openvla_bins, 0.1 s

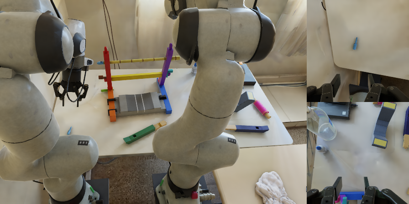R 215 -266 1073, 18 65 74, 18 72 -67, 43. L -364 9 961, -17 91 38, 95 5 30, 55. Camera 922, 7 -67 -74

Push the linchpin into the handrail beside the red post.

128 128 128 128 128 128 124 125 137 135 126 135 131 160
